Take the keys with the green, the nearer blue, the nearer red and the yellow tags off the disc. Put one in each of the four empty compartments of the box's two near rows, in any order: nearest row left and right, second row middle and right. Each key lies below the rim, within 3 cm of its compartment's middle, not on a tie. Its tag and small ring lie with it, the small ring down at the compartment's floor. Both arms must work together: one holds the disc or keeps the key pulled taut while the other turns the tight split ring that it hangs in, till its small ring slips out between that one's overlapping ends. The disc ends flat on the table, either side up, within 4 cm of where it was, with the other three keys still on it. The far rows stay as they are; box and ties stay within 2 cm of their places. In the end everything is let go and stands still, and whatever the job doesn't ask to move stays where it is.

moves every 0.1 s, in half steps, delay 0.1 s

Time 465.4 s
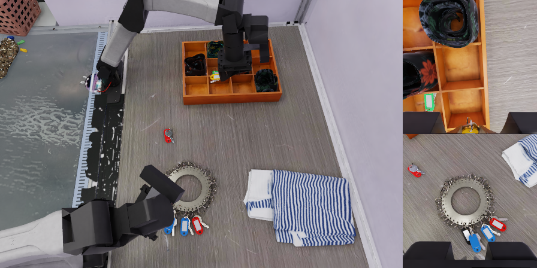C564 R469676281534583544578500438010 L513682394515599497496498400022

L506574508504490504490
L504582506504494506490
L506578506504496504490
L512570505
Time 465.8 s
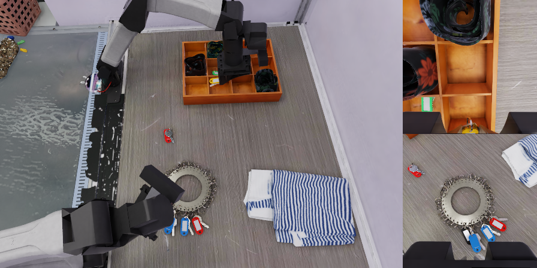C564 R469676281534583544578500438010 L513689395513599498500498400022

L512570505
L508562506
L508560506504496502490
L504558506504496504490
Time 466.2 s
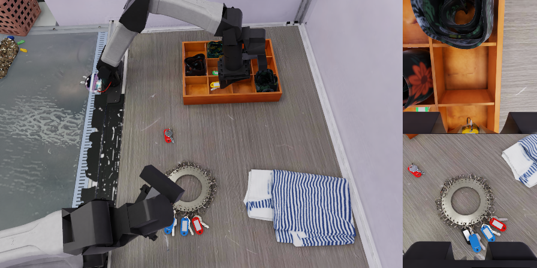C564 R469676281534583544578500438010 L514694395514599498500498400022

L502554506504496504490
L500554506506496506490
L500554508506498506490
L498556508506498506490
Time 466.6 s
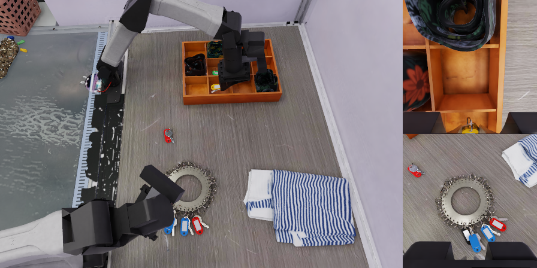C564 R469676281534583544578500438010 L514697395515599498500498400022

L496552508506498506490
L496546508506498506490
L498540508506498506490
L498538508506498506490
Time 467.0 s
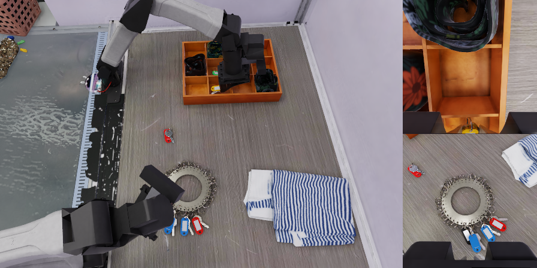C564 R469676281534583544578500438010 L514699395515599498501498400022

L496538508506498506490
L496538508506498508490
L494538508506498508490
L494538508506498508490
L494536508506498508490
L494536508506498508490
L494536508506498508490
L494536508506498508490
L494536508506498508490
L496530506504498506490
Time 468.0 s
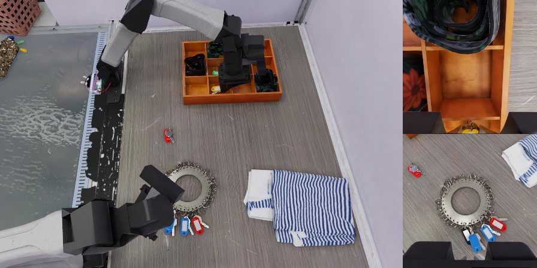C564 R469676281534583544578500438010 L515700395514599499501499400022

L496518504
L500506502
hold
hold
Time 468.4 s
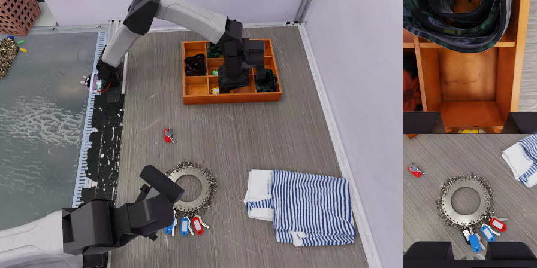C564 R469676281534583544578500438010 L514703396512599500501500400022

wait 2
L500502500500498500514
L500506500500500500509
L498506500500500500509
L498504500
L498474500
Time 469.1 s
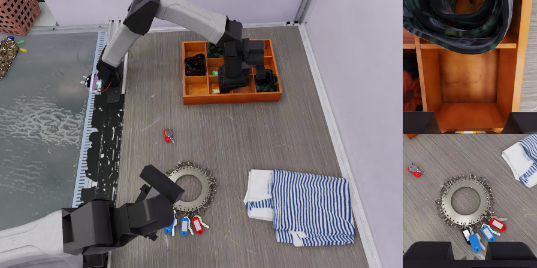C564 R469676281534583544578500438010 L514704396512599501502500400028

L498442500
L496414500
L498392498
L485398487500510498500
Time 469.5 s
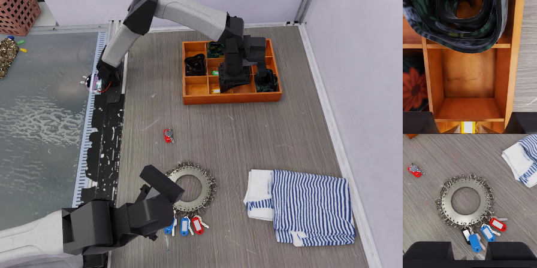C564 R469676281534583544578500438010 L514700396511599501502500400029

L467410476500520502500
L450432460500534504500
L444446445500548504500
L443456433500556502500
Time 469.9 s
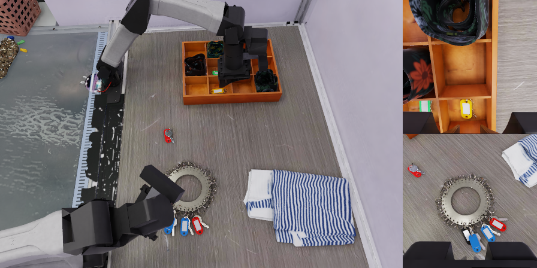C564 R469676281534583544578500438010 L512690393511599500495501400029

L441464435500560502500
L441468439500558504500
L445470441498558504500
L447468441496558502500
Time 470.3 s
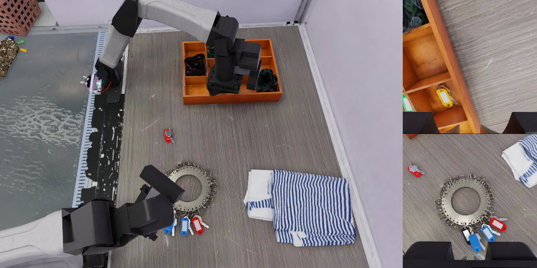C564 R469676281534583544578500438010 L504688383508600500468502405029

L445468441496560502500
L442474445496560502500
L442482449498560502500
L440488455498560504500
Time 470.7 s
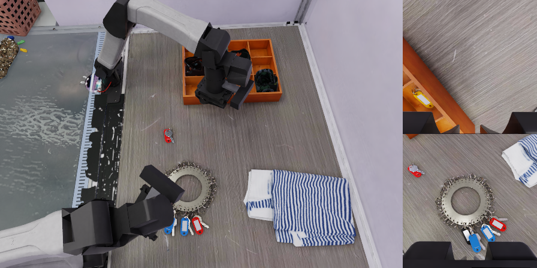C564 R469676281534583544578500438010 L497687374505600498443502418029

L444492457498558502500
L448492458498558500500
L452492456496558498500
L454492454496560498500
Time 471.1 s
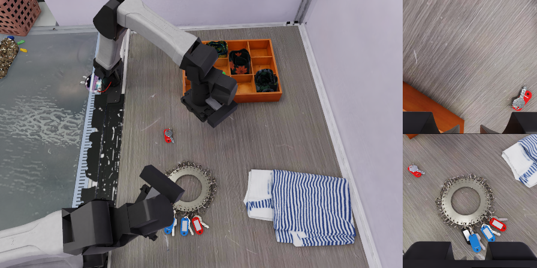C564 R469676281534583544578500438010 L487689369500600501423501436029

L456492454496560498500
L456494454496558498500
L454494456496558498500
L458494458496554498500
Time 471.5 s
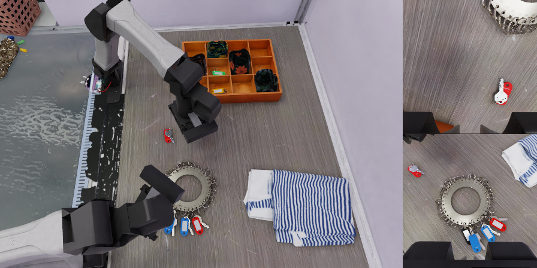C564 R469676281534583544578500438010 L479692362498600502408499460029

L464490462496550498500
L472488467494542498500
L483486479494530498500
L487484483492526498500
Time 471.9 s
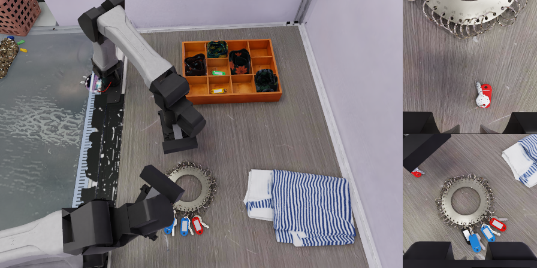C564 R469676281534583544578500438010 L474693357497600504402498480029

L487484483492524498500
L485484481494524498500
L481484477494524498500
L483486479494522498500
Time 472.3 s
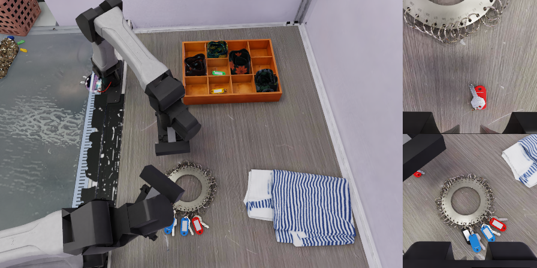C564 R469676281534583544578500438010 L471694356497600504401497490029

L483488481494520498500
L487486485494518498500
L491484488494514498500
L494482490494512498500
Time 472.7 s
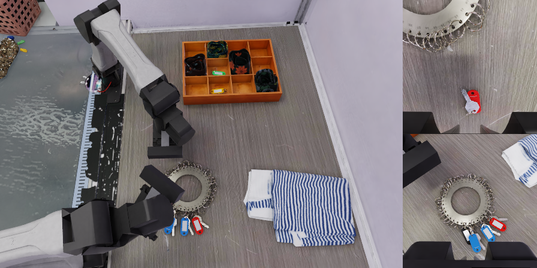C564 R469676281534583544578500438010 L469695354497600505400497497029

L496480492494508498500
L496482494494508498500
L496480494494508498500
L496480494494508498500
L496480494494506498500
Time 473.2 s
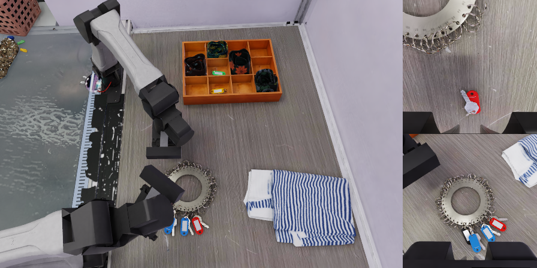C564 R469676281534583544578500438010 L469695354497600505400497499029

L496482494494506498500
L496482494494506498500
L496482494494506498500
L496482494494506498500
L496480494494506498500
L496482494494506498500
L496488496496504500500
L496494496
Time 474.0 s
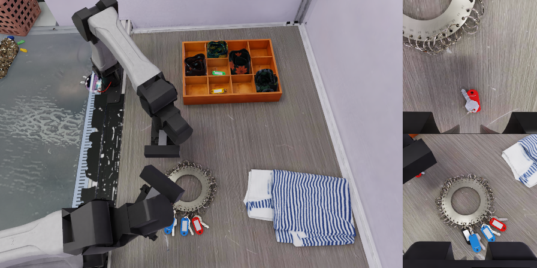C564 R469676281534583544578500438010 L469693353498600503400498500029

L496496498
L496496498
L498496498
L496496498
L498496498
L498496498
L496496498
L496496498
L496496498
L496496498
L496514492498496500516
L495532486498488500516
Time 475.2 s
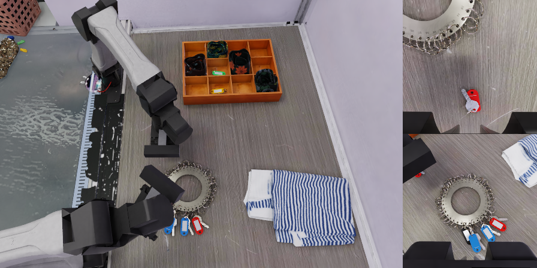C564 R469676281534583544578500438010 L469693353498600503400498501034

L495546480498482500506
L495552478500478500500
L497550480500480502500
L497552486502482502500
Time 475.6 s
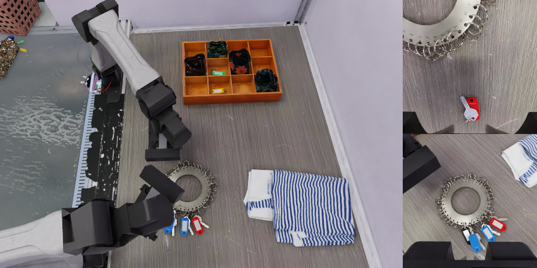C564 R469676281534583544578500438010 L469696351500600502400500496045

L496546492502486502500
L498538494502490502500
L498536494502492502500
L498536496502494502500
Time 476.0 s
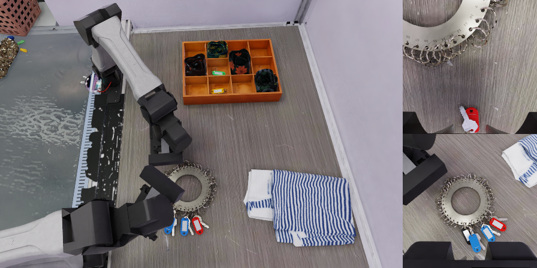C564 R469676281534583544578500438010 L468701350500600501400500491045

L496536498504494504500
L496538500504496504500
L496538500504496504500
L496536500
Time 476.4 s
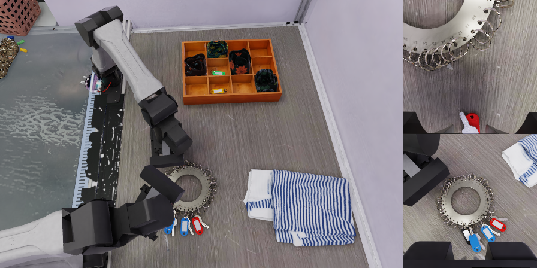C564 R469676281534583544578500438010 L469703349500600501401500490045

L496530500
L496524500
L496522500
L496520502504496504500
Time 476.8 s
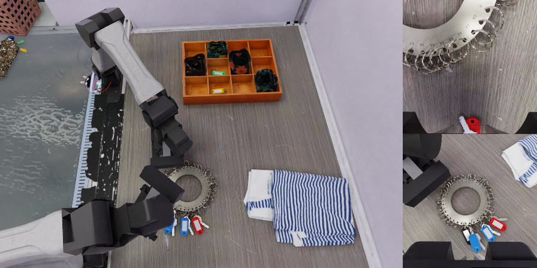C564 R469676281534583544578500438010 L469705349500600501401500490045

L494520502504496504500
L494520502504496504500
L494520502504496504500
L494520502504496504500
L494520502504496504500
L494518502
L496512502
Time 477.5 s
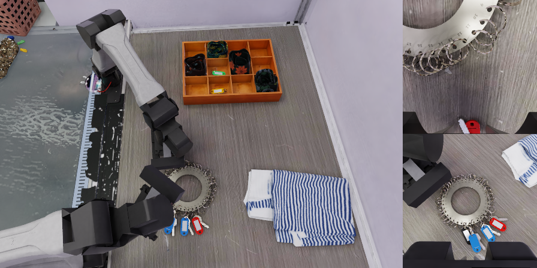C564 R469676281534583544578500438010 L468707349499600502401499489045

L498504500
hold
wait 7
L498502500500500502460
L498500500500500502460
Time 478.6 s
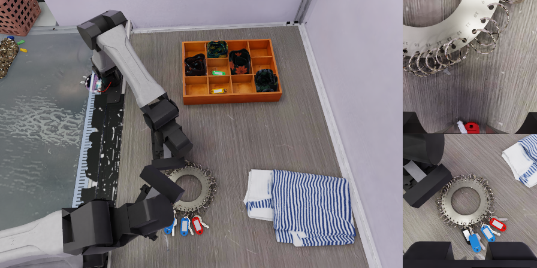C564 R469676281534583544578500438010 L468707349499600503401499488045

L496500502500500502469
L496500502500500502482
L496500502500500502482
L496500502500500502483
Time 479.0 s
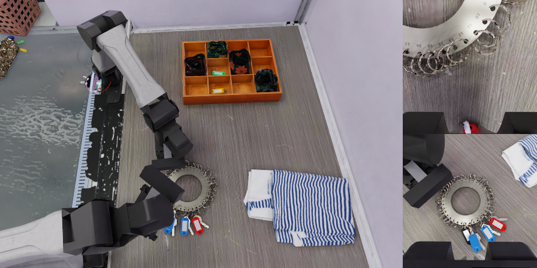C564 R469676281534583544578500438010 L469707349500600502401500488018

L496500502
L496500502
L496500502
L496500502
L496488502
L496476502
L498456508
L503438512
L510438508
L516444499496502494490
L520450497494502490490
